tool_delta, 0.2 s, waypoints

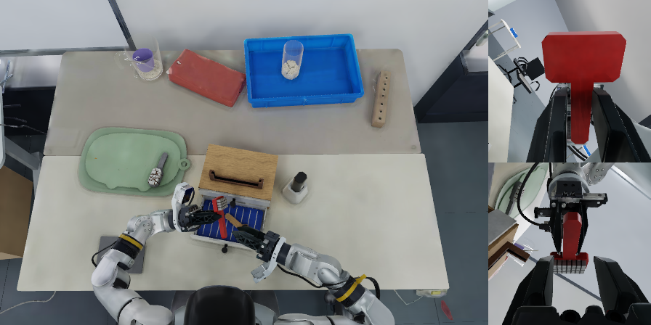R -18 895 164, -89 12 44, -33 -84 -43, 31. L -68 894 206, 93 -36 1, -32 -84 -43, 16. Camera 1085, -1 94 35, 100 1 0

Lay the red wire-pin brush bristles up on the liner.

R498499518501499502501 L500500500500500500484
